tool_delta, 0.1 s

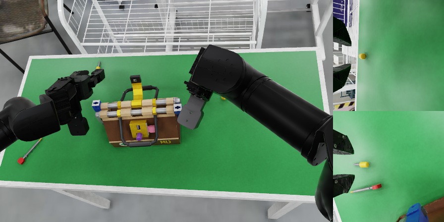R 32 799 422, 18 94 30, -84 -1 54, 34. L -375 814 534, 2 64 77, -100 0 2, 35. Camera 915, -15 90 41, 99 16 0

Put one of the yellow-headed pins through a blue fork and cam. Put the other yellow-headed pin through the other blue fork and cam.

R501500501500500500501 L498503501499500500500
